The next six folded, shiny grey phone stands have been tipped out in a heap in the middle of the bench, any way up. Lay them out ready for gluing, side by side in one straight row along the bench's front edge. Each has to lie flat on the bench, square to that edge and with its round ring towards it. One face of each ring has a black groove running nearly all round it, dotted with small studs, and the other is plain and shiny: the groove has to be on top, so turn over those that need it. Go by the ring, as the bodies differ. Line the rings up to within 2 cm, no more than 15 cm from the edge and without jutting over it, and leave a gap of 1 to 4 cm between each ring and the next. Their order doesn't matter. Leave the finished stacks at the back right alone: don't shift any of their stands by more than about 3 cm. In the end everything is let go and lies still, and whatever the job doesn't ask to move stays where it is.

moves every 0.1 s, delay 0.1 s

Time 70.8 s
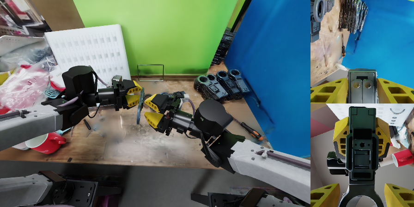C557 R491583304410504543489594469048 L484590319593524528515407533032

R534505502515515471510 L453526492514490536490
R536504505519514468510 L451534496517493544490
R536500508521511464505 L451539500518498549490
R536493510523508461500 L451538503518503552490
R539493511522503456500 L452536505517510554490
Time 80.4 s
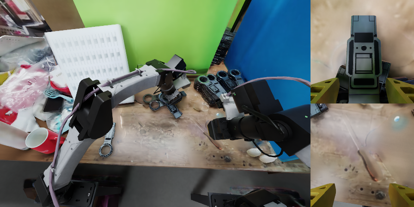C557 R553606295496593535599499513057 L517632347528593524549508413048

L499500499500500500460
L499500500500500500470
L499500500500500500470
L499494499501500500470
L499488499501500499490
L498474499503499497490
L498460498504498494490
L497453495499486483490
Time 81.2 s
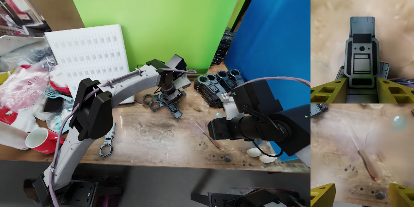C557 R553606295496593535599499513057 L517632347527593524549508413032

L498446495495474471490
L496449491489468463490
L493457487483467461490
L490469488481472468490
L490478489481478474490
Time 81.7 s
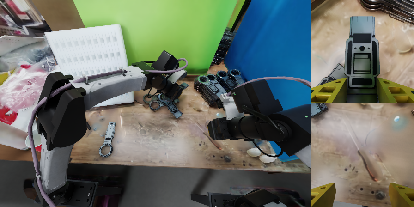C557 R553606295496593535599499513057 L518620344550581531570483431032

L494482492487486483490
L496482495492492489490
L497479499497496492490
L497477501499497493490
L496478501500498495490
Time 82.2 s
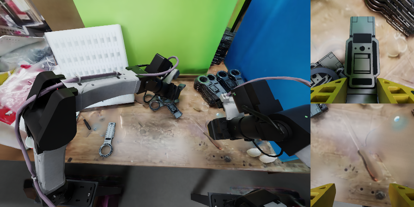C557 R553606295496593535599499513057 L517621341556578528576464446032

L495478501501499495490
L496481502501499496490
L497489501
L499498500
L500503499
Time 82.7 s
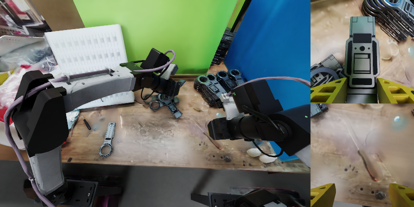C557 R553606295496593535599499513057 L516614342559575529575461447032

L500503499
L500503500
L500503500
L500503500
L500503500
L500503500
L500503500
L500503500
R488494506505508508516 L496496493496496493490
R477488512510515516516 L491489486492491485490
R466482514514525531508 L486479476483485472490
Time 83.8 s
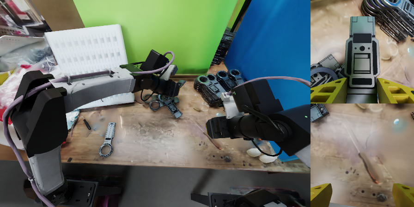C557 R552605297494592539600502509069 L516616340561573529575458449032

R460478512515531542500 L485464474476481461490
R459476509512532551500 L485460471468482455490
R459479507508531557500 L486466469461486454490
R462483505502525559500 L486474465455493456490
R464486503498520560500 L486477463452498458490
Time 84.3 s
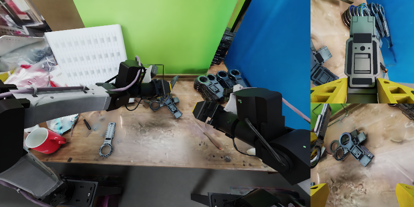C557 R540595306471567568586550487073 L510605333584545531553419475032

R467488503494513557500 L484474460452504462490
R468491502492508554500 L483470458452509466490
R470493502491502549500 L484472461463509478490
R471499503489499544500 L487476466474508488490
R471505508488496535500 L493483478486505494490
